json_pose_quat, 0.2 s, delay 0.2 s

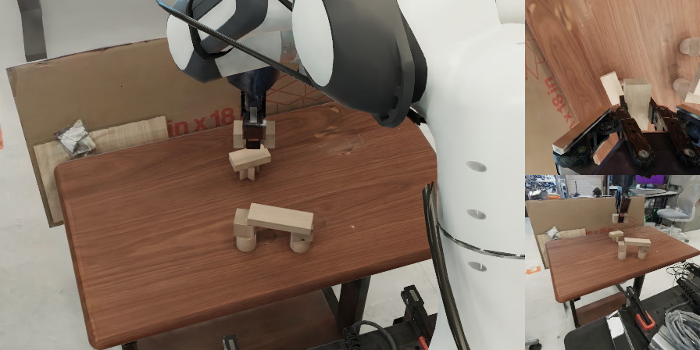R 619 43 114, 0 0 -100, -96 27 0, 30. Camera -173 254 944, 64 -18 -75, -26 -96 1
{"arm": {"position": [0.619, 0.043, 0.114], "rotation": [0.002, -0.606, 0.796, 0.001], "gripper": 0.030}}

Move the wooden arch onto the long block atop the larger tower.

{"arm": {"position": [0.545, 0.041, 0.130], "rotation": [-0.003, -0.558, 0.830, 0.002], "gripper": 0.000}}
